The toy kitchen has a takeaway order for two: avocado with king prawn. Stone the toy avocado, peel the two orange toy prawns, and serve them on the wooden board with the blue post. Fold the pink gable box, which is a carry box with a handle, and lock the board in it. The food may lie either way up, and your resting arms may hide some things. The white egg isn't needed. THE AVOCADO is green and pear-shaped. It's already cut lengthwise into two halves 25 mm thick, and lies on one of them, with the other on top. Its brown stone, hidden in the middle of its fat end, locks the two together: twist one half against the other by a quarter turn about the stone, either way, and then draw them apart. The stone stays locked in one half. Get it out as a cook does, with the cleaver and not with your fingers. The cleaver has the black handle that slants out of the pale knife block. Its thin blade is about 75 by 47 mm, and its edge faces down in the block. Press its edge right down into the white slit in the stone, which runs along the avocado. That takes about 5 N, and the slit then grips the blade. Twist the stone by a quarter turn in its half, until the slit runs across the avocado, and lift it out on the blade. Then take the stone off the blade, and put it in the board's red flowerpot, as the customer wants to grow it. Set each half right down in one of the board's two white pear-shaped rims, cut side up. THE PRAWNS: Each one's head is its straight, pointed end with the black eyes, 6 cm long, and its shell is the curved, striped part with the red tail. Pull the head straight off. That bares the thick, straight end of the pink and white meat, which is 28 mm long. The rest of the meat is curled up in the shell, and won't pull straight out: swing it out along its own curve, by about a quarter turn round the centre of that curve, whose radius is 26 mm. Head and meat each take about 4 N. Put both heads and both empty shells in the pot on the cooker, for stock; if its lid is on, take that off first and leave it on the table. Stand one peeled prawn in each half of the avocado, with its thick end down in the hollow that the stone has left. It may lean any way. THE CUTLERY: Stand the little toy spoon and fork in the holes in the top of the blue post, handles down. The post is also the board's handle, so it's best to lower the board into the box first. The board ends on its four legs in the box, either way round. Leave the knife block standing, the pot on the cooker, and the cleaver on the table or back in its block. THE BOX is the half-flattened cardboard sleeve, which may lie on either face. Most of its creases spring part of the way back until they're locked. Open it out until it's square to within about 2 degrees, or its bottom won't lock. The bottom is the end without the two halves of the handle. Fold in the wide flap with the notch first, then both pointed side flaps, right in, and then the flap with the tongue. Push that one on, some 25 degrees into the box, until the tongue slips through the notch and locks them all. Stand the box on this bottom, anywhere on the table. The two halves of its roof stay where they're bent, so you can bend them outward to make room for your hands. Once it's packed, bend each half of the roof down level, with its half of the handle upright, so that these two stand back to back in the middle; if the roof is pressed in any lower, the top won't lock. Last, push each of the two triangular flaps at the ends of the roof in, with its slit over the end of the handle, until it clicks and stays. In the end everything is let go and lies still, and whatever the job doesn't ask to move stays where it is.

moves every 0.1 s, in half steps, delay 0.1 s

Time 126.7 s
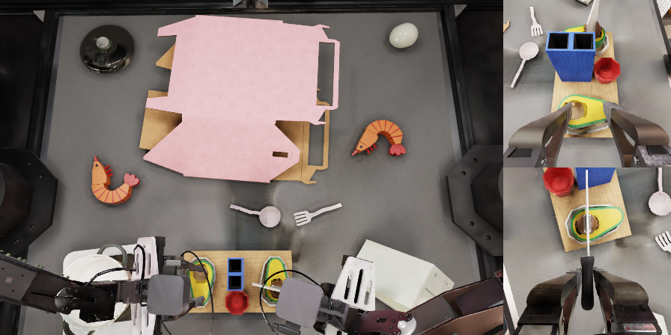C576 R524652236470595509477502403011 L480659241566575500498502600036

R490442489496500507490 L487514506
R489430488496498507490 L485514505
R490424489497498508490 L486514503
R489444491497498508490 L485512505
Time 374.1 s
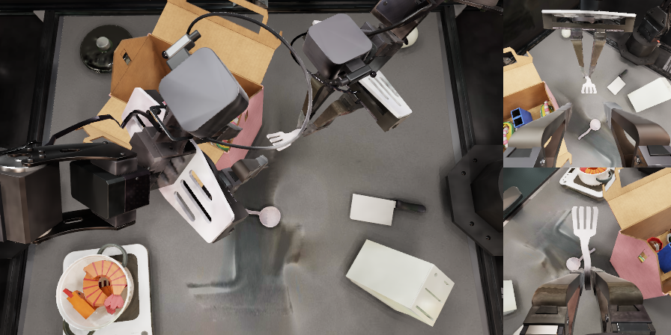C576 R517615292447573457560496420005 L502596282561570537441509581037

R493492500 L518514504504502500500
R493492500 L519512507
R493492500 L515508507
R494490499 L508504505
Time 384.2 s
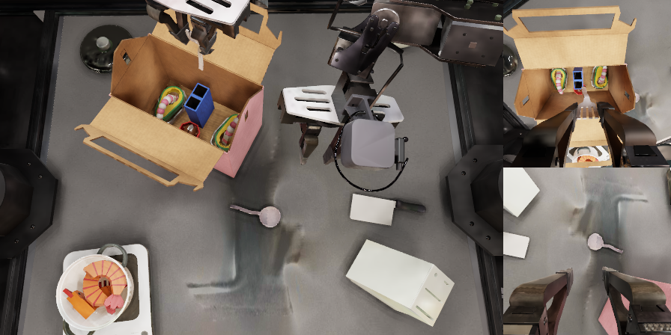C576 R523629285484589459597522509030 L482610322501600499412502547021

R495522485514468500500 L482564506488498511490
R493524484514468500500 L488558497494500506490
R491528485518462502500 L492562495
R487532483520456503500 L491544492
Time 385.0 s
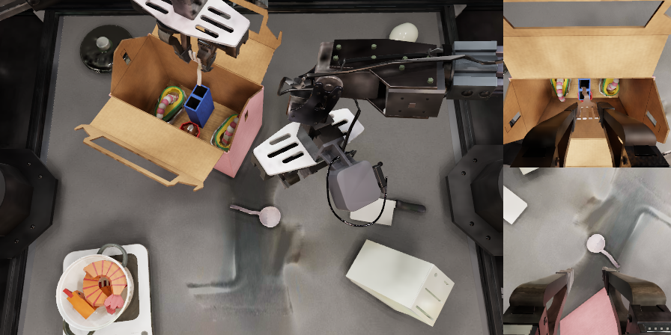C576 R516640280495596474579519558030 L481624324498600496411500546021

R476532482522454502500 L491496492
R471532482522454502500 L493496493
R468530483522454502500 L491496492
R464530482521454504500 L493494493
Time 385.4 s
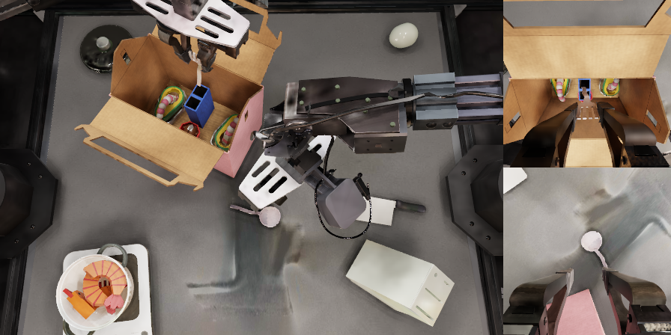C576 R510645278498599484564514576030 L481624324498600496411500546021

R459528482521454504500 L493496493
R457532483521454504500 L492496495
R457536483522454502500 L493494493
R471524489516468501500 L493496493
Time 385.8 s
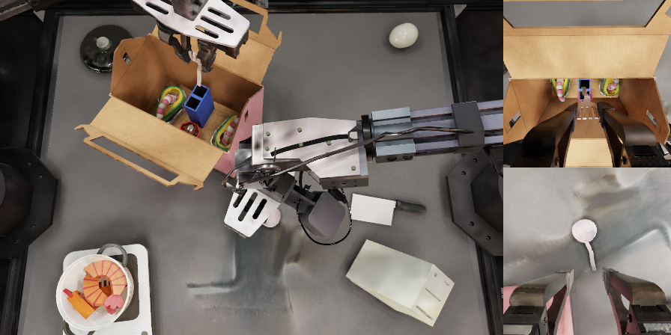C576 R501653275498600496540505591030 L481624324498600496411500546021

R487526494510480499500 L493496493
R498532499507488500500 L493494493
R503536499506488499500 L493496493
R507534500505490496500 L493496493
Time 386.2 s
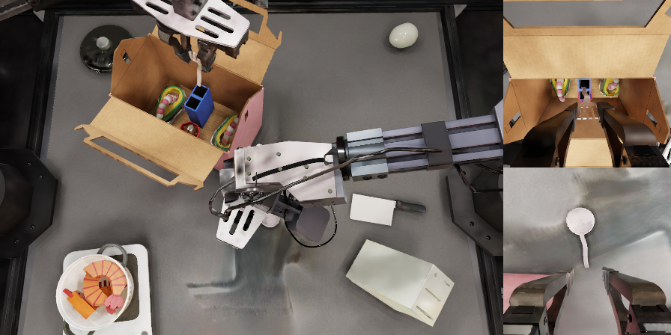C576 R498658274496600498536503593030 L481624324498600496411500546021

R508528498505490496500 L492494495
R513526498505490496500 L492494495
R511520497505492496500 L493496493
R513520498505492496500 L492496495
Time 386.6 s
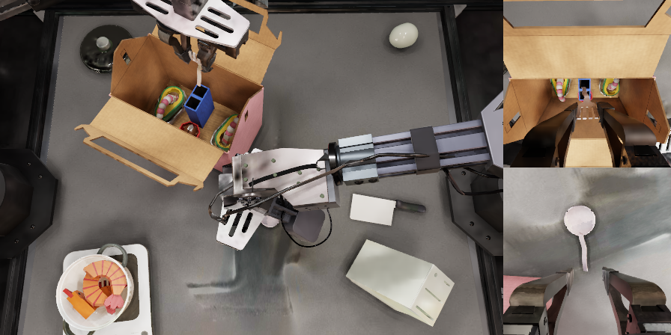C576 R498662274496600499534503594030 L481624324497600496411500546021

R513520498505492496500 L493494493
R513520498503492495500 L493496496
R512514500503492495500 L493494496
R513508501505492496500 L493496496
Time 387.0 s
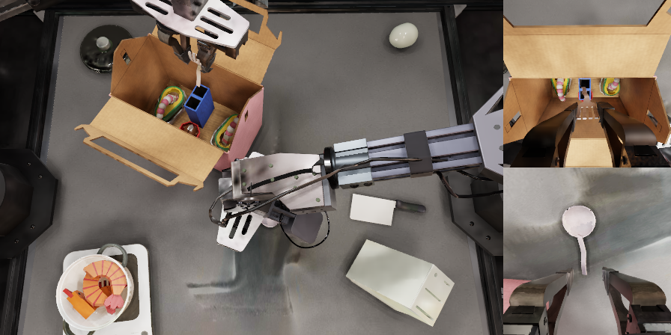C576 R498664274497600499533502594030 L481624323497600496411499546021

R513504501505494496500 L494496494
R515502502503494495500 L494494494
R514500500503494495500 L493494496
R513500501503494495500 L494496494
R513500501503494495500 L494496494
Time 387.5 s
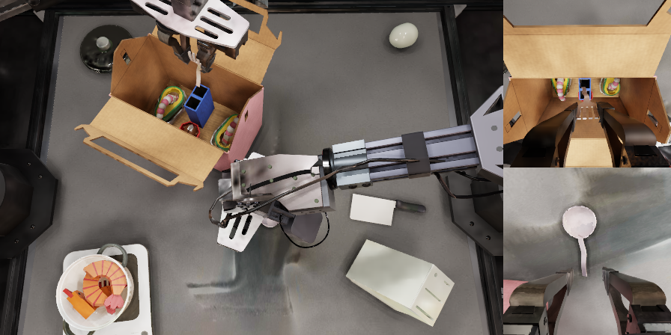C576 R498664274497600499533502594030 L481624323497600496411499546021

R513500498504494498500 L494496494
R512500500504494498500 L495496497
R512500500504494498500 L497496498
R513498501503494495500
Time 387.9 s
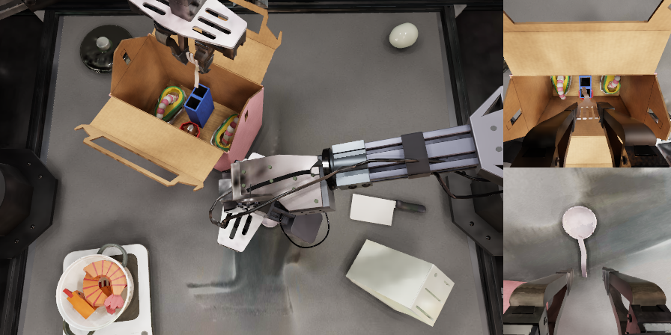C576 R498665274497600499533502595030 L480624323497600495411500546021

R512498500503494495500
R514498500503494495500
R508498498504494498500
R509496501504494498500
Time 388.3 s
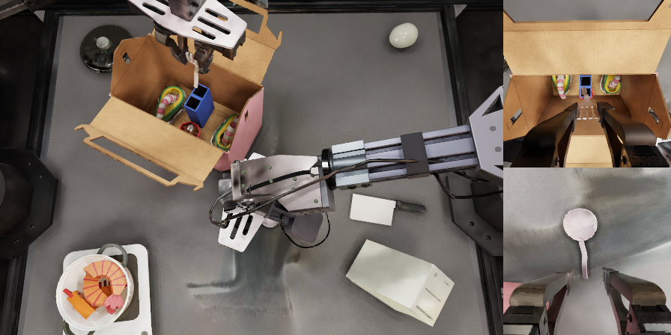C576 R498665274498600500532501595030 L480624323497600495411500546021

R510496499504494498500
R509496501504494498500
R510496499504494498500
R509496501504494498500
R512512500502494497500 L502512501505500496490
R512528500503494495500 L504524500509500494490
R515536502503494495500 L502536497508500495490
R517538503503494495500 L500540496
R514536504503494495500 L499544490
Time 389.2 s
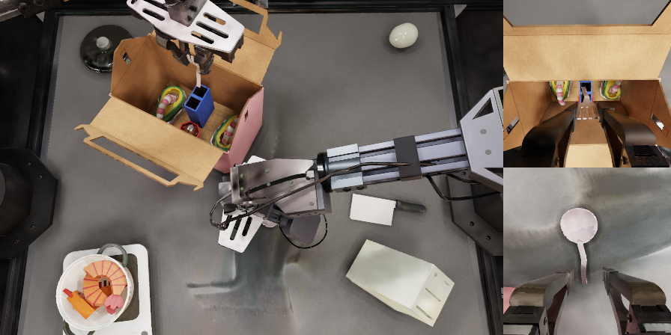C576 R498670274497600499532501595030 L480628324501600499411501546021

R514536504503494495500 L499546490
R517524503503494495500 L499546490
R514510504503494495500 L499540490501500503490
R516504505503496495500 L500536488
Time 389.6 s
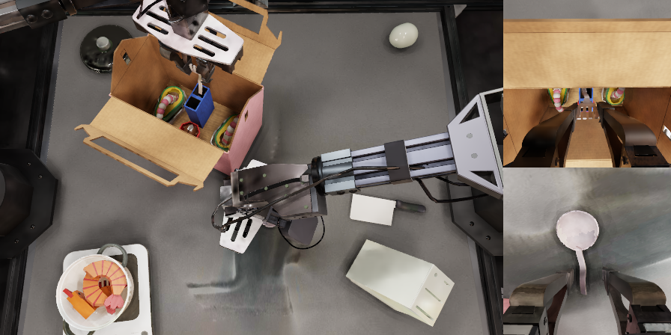C576 R498674274498600499532501595030 L480634324501600499411501545021

R514502504503496495500 L502530489
R514500504503494495500 L499530490
R514500504503494495500 L500530488
R511498505504496498500 L501530491
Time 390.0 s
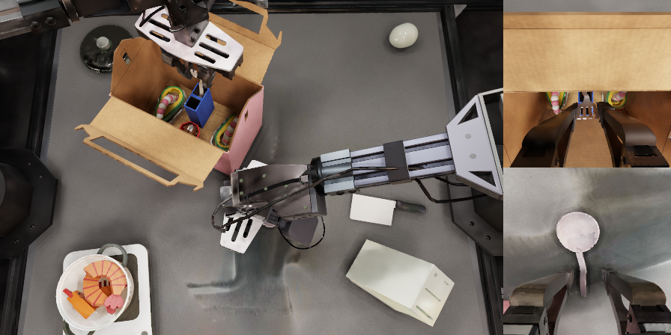C576 R498674274498600499532501595030 L480637323501600499411501545021

R511498505504496498500 L499532490
R511500505502496497500 L501530491
R514500504503494495500 L501526491
R514498504502494497500 L500520493
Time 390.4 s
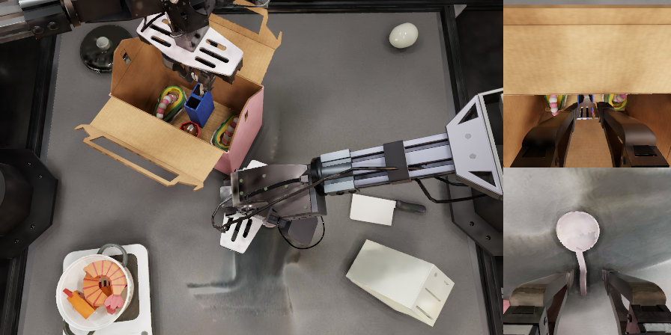C576 R498674274498600500532501595030 L480639323501600499411502545021

R513500506502496497500 L501518491
R513500506502496497500 L500518493
R514498504505496496500 L500518493499500506490
R514500504503496495500 L499520490499500506490
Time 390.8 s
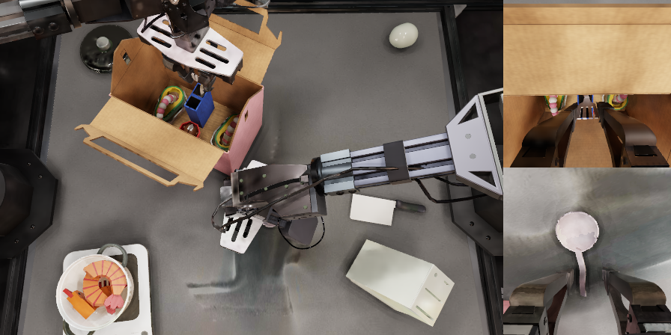C576 R498674274498600499532501595030 L480639323501600499411501545021

R514500504503496495500 L500518493
R513498506502496497500 L501516491
R511498505504496498500 L500516493
R512500503502496497500 L503516492
R514500504503496495500 L500516493
R514498504503494495500 L500516493
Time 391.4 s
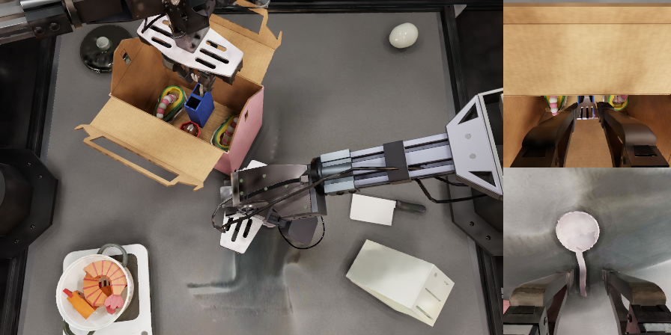C576 R498674274498600499532501595030 L480639323501600499411501545021

R514498504502496497500 L501516494
R514500504502496497500 L501516491
R511498505504496498500 L501516491
R513496506505496496500 L501516491
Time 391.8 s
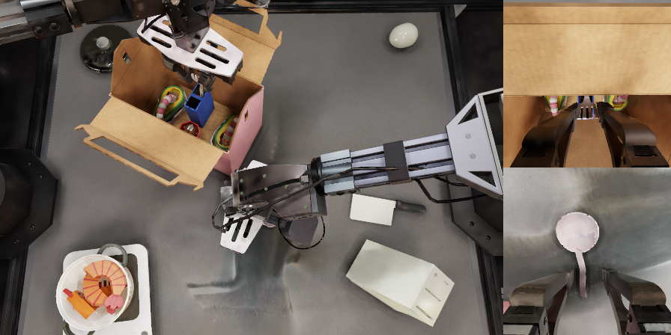C576 R498674274498600499532501595030 L480639323501600499411501545021

R513498506503496495500 L500516493
R513498506502496497500 L503514492
R511498502502496497500 L500516493
R511496505502496497500 L500516493
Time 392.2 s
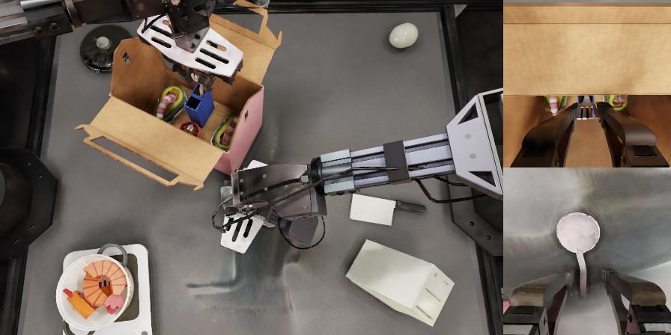C576 R498674274498600500532501595030 L480639323501600499411501545021

R513498506505496496500 L501516494
R511498505505496496500 L503516492
R511496505502494497500 L501516494
R512496503 L503516492
R511496505 L501516491
R510498506504496498500 L501516494
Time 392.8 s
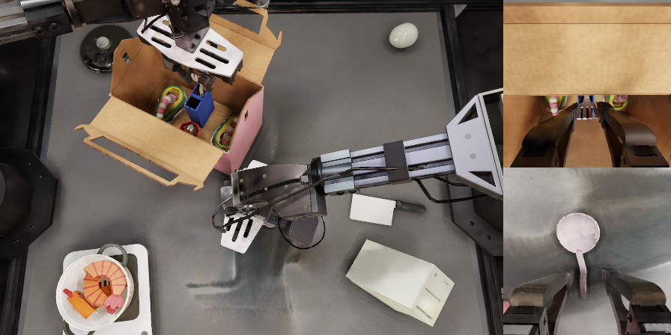C576 R498674274498600499532501595030 L480639323501600499411501545021

R511498505504496498500 L501516491
R513498506504496498470 L503516492500502504514
R513498506503496495470 L501516494500502504514
R513498506503496495483 L503516492500502504512
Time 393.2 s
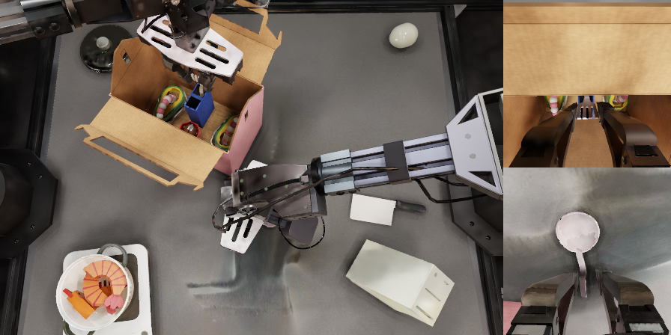C576 R498675274498600500531501595007 L480639323501600499411501545032

R512496503502496497494 L503516492
R511498505502496497494 L503516492
R511496505504496498494 L503516492
R511498505 L503516492
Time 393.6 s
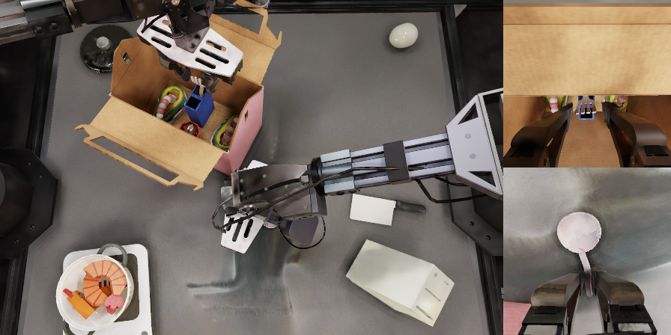C576 R498675274498600500531501595007 L480640323500600499411500545034

R511498505502496497494 L503512492
R512498503502496497494 L501510494
R512496503502496497494 L503480495
R512498503503496495494 L506450494501500498500
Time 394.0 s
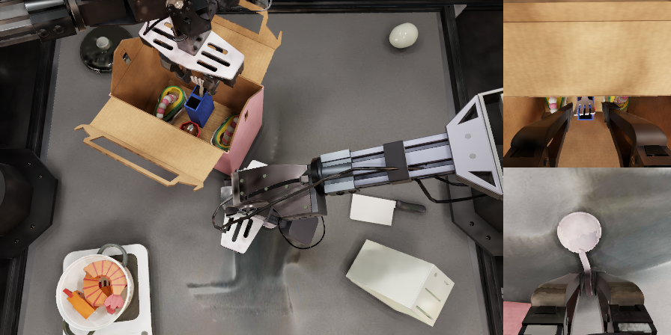C576 R498675274498600499531501595007 L480639322499600499411499546034

R513498506505496496494 L509452496
R507456507503498499494 L508436498
R503416511502500501494 L504416500
R524392518497512501494 L497394493507502493500
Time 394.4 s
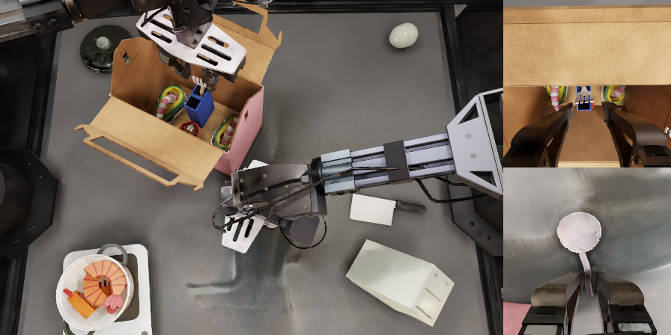C576 R499669274499600499533501595007 L480629322499600499411499546034

R549386528491522499494 L490382486515504488500
R572400535487532494494 L479392473526508481500
R585414541484536492494 L469406462533510478500
R583422537482538491494 L477420457536512475500
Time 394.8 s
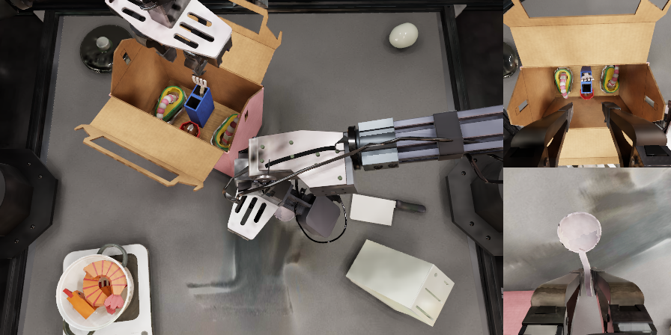C576 R509653279500599490551509586007 L476612317509599514413501550034

R580424538482538491494 L485426460536512475500
R572430535483538489494 L503428462536512475500
R564432533482538491494 L516428463536512475500
R553436533482538491494 L538428465536512475500
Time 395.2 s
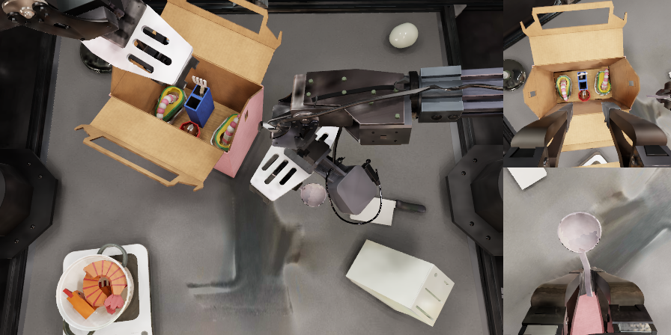C576 R519641284499598478571516569007 L477599309525591533417502556034

R545436533482536491494 L555428464538514477500
R538446530484532492494 L567432468534512479500
R531450526485530493494 L569436472530510478500
R521454523488526497494 L566448477526508481500
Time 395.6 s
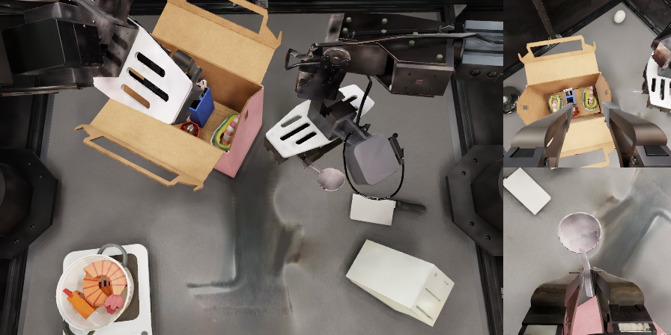C576 R523634289498595469583518552007 L485589303538580546422502562034

R520450524486528496494 L542468489516504489500
R521446527484532495494 L524486496508502495500
R519444530483536494494 L510492504
R516444531481538493494 L507496504
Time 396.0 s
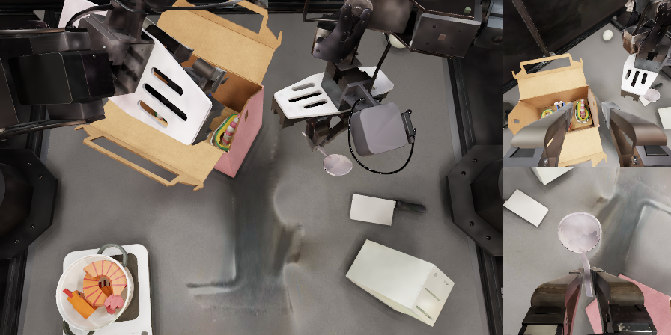C576 R525625294493591460594520528007 L490585301543575550423501564034

R512444531481538493494 L507496504
R507446530480536495494 L507498504
R503452530480536495494 L506498506
R497456531481538493494 L506498506
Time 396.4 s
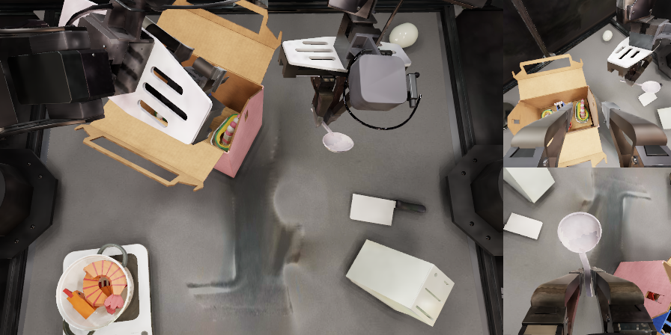C576 R525617299485586452598518501007 L490585301543575550423501564034

R493458531481538493494 L507498504
R489462529481536493494 L507498504
R483464532481536493494 L507500504
R477466530481536493494 L506498506
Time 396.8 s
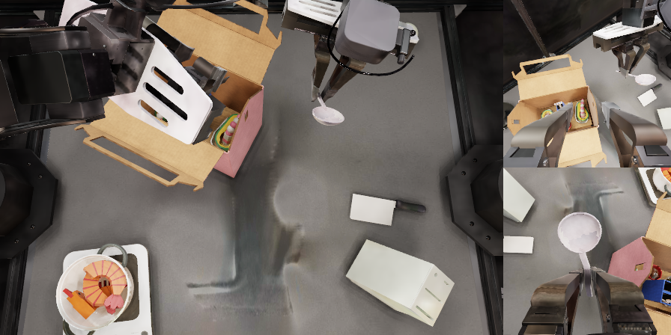C576 R521610304475581447596513475007 L490585301543575550423501564034

R468470529481536493494 L506498506
R460472530480536495494 L506498506
R453474530480536495494 L505500503
R452478529482534496494 L504500505
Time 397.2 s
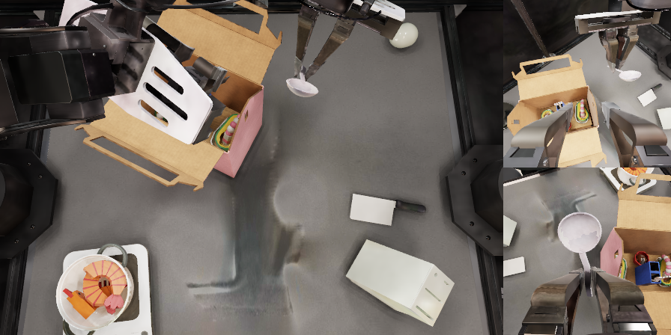C576 R513606310465576445587504451007 L490585301543575550423501564034

R465486518488522497494 L505500503
R475488513492516497494 L515506509504500498500
R480488509494512499494 L524512515507500497500
R485490509494510499494 L527518517507500497500
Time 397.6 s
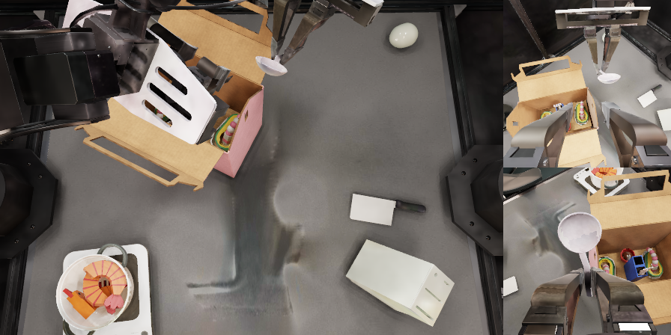C576 R508604312460574445581500442007 L492585302544574551424501565034

R489492507496508500494 L522518518
R491494506497506498494 L517520518
R492492505497506501494 L514518518504498500500
R493492503497504501494 L514514518
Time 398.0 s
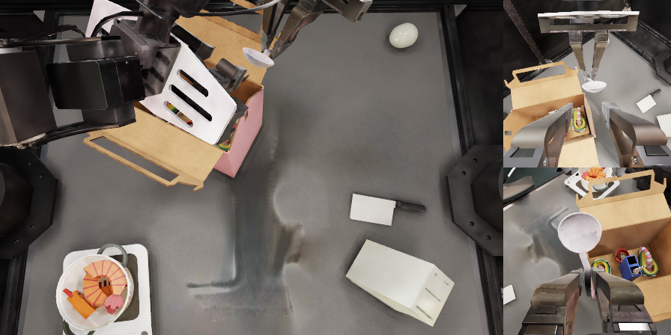C576 R505604314458572446578498437007 L496587303546572552424501565034

R493490503497504501494 L514516516
R495492504497504498494 L511518516503498502500
R498494503 L507514516
R502496501 L503510511
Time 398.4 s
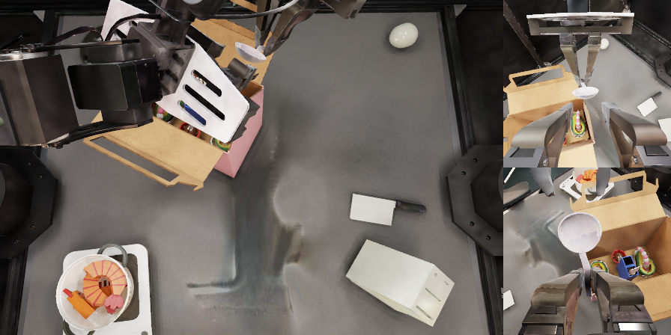C576 R503603315456572446576497435007 L498588304546571553424500565034

R506496499 L501508510
R504496498 L501506510
R506496499 L499508509
R506496499 L499506509
R506496499 L501504510
R506494499 L499504509
R506496499 L499506509
R506496499 L499506509
R506494499 L499504509
R506496499 L499506509
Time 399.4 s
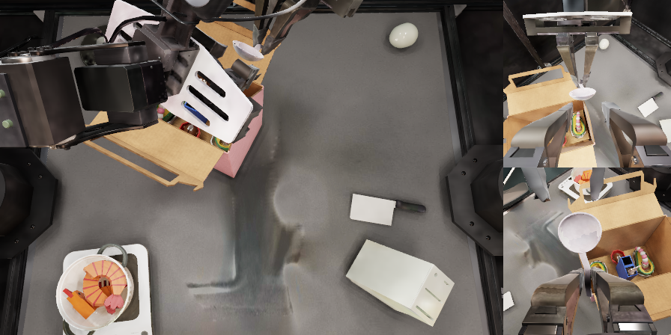C576 R503603315456572446576496435007 L498588304546571553424500565034

R506496499 L498504511
R504496498 L499506509
R504496498 L499504509
R506496499 L499506509
R504496498 L499506509
R504496498 L499506509
R504496500 L500504507
R503496499 L499504506
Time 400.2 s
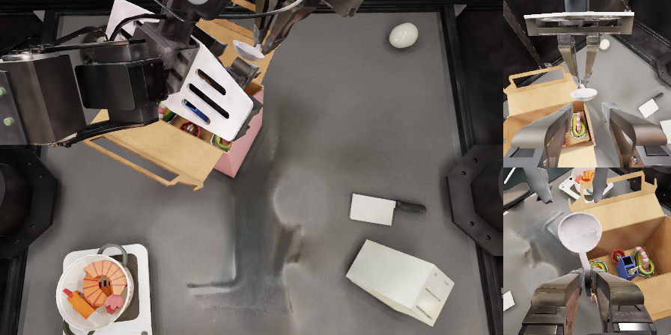C576 R503603315457572446576496435007 L498588305546571554424500565034

R506498499 L500504504
R503496499 L500504504
R504496500 L499504506
R504498498 L500506504
R504496498 L500504504
R504498498 L499504506
R504496498 L500504504
R504498498 L499504506
R506496499 L500504504
R504496498 L500506504
R506496499 L499504506
R504496498 L500504504
R504498498 L498504503
R504496500 L500504504
R504498498 L498504503
R504496498 L498504503
R504496498 L498502503
R504496498 L498504503
R504498498 L498504503500500500518
R504496498 L498504503500500500517
R504498498 L498504503500500500510
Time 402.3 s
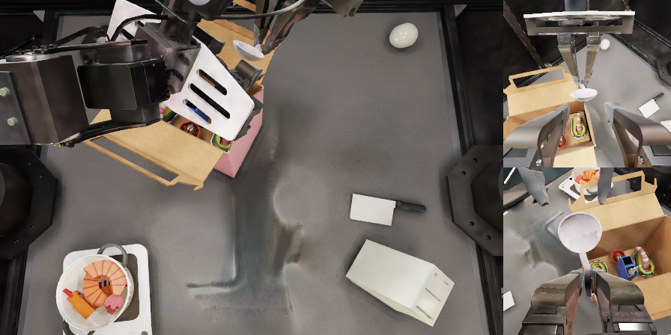C576 R504603315457572446576496435007 L498589305546571554424500565050

R504496498 L498500503
L496500502
L498500503
L500498514502496501500
L505498526502494504500
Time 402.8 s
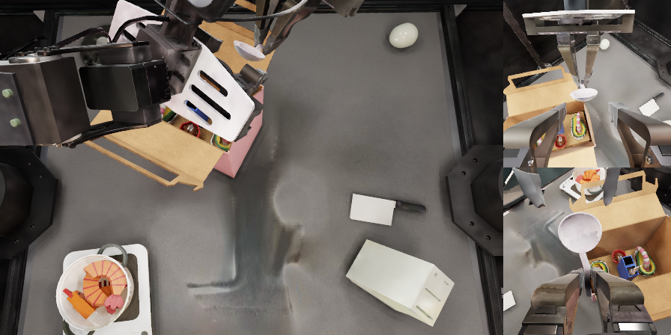C576 R504603314457572445576496435007 L498589305545571554424499565050

L508508529502496504500
L509510524
L508514517501500503500
L506514513
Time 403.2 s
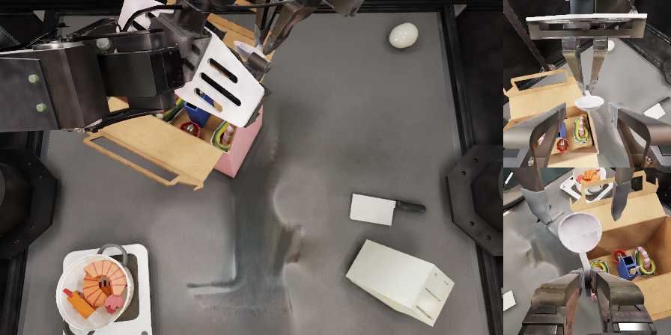C576 R504603314457572445576496435007 L500591309543571556422498563050

L505514510
L505514510
L505514510
L506516513
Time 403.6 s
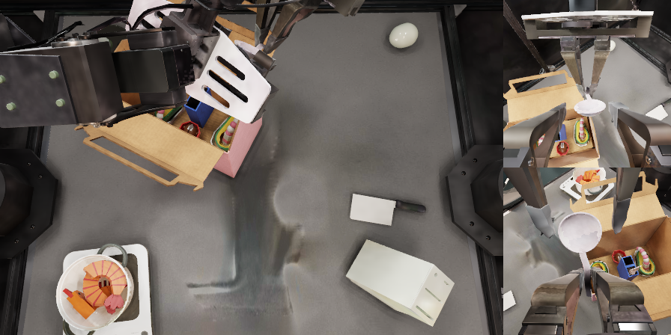C576 R504602314457572445576496435007 L501592311543571556422498563050

L505514508
L501512506
L499506502
L499504502
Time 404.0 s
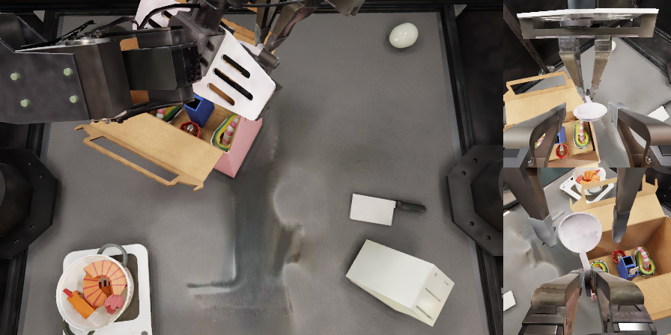C576 R504602314457572445576496435007 L502594312543571556422498563050

L499504502
L498504503
L499506502
L499504502
L499504502
L499506502
L499506502
L499504502
hold
L499504502
L498504499
L499504502
L499504502
hold
L503498495
L509492489501498498500
L508492491
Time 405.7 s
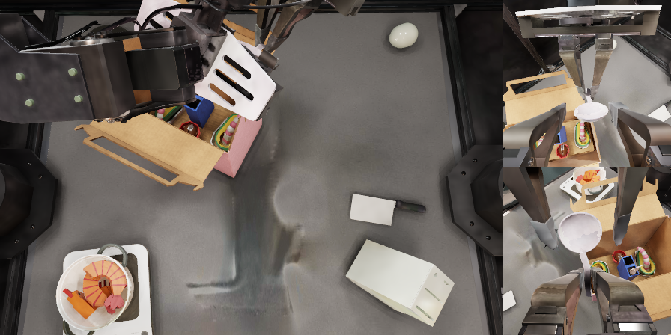C576 R504603314457572445576496435007 L502595312541572556422496562050

L506488490
L505490492
L505490492
L505490492
L505492492
L504490493
L505488492
L506490490
L505490492
L504490493
L505490492
L505490492
L505490492
L505490492
L504490493
L506490490
L504490490499502497460
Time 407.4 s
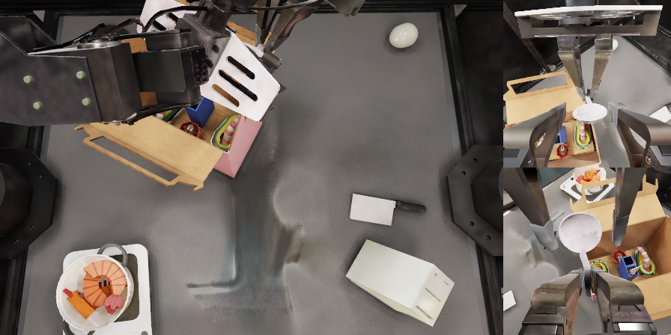C576 R504603314457572445576496435007 L502595312541572556422496562044

L505490489499502497460
L505490492499502497463
L503490495499500497465
L504490493499500497465
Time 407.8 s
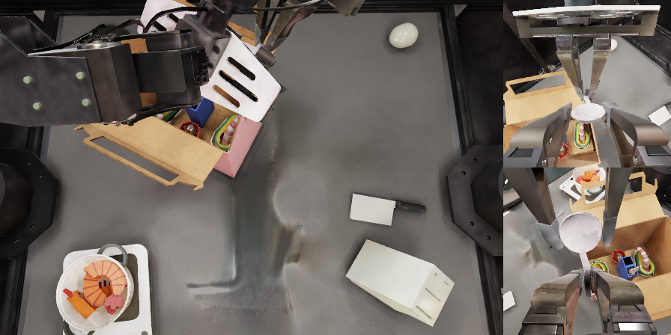C576 R504602314457572445576496435007 L502595312541572556422496562035

L503490492499500497465
L504490493
L503490495
L501490494
L504490493
L503490492
L503490492
L501490494
L501490494
L501490494
L501490494
L503488492
L503492492
L502490497
L503490495
L503492495
L503492495
L503492495
L503490495
L503492495
L502492497
L501494498
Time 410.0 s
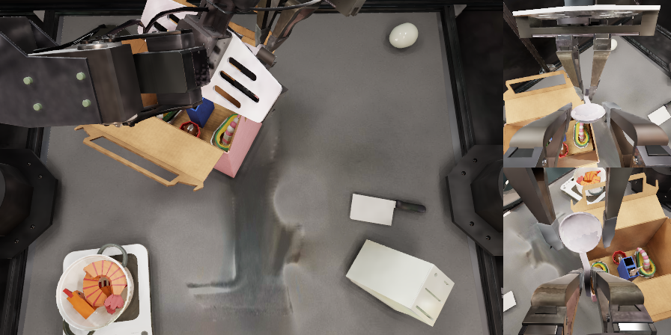C576 R504602314457571445576497435006 L502594311541572556422496562035

L502494497
L502494497
L502494497
L502494497
L502494497
L499494497
R501504503 L502494497
L502494497
L501494498
R501502503 L502494497
R499502502 L502496497
L501494498
R499502502500502500524 L501496498
R498504503500502500524 L500496496
R498500499500500500518 L499496497
R498500496 L495500504
R497498493 L495502508
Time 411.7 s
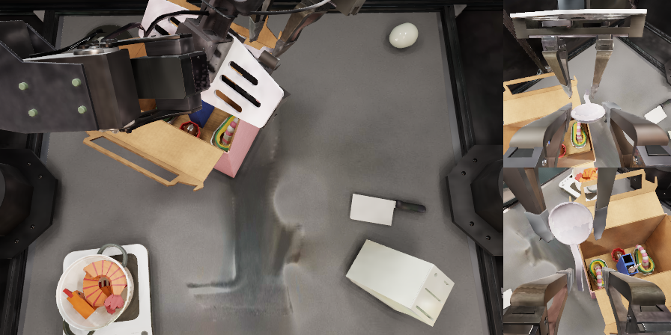C576 R504603315457573447576497435029 L503593310543571556422497563035

R496496495 L495504508
R496498495 L495504508
R496498495 L495504508
R497498498 L495504508
R509476512496504502500 L493504507
R520454532493510503500 L494504506
R525446539493514503500 L494504506
R517464534492518502500 L464508508491496506490
